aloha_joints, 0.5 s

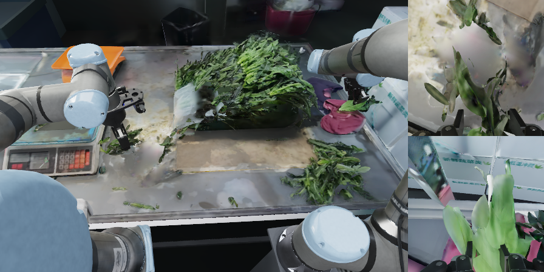R joints -109 -116 -99 -47 69 -291, 533 -730 88, 0 -37 -93, -100 -1 0, 32. L joints -84 -76 -129 -65 90 73, 367 210 150, 0 0 -100, -92 -39 0, 54. Camera -113 5 725, 63 -8 -77, -12 -99 1
[-1.463, -1.329, -2.244, -1.134, 1.573, 1.267, 0.61, -1.902, -2.033, -1.720, -0.828, 1.209, -5.079, 0.36]

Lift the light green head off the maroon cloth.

[-1.142, -1.577, -1.981, -1.152, 1.573, 1.088, 0.61, -1.880, -1.872, -1.696, -1.017, 1.206, -5.058, 0.36]
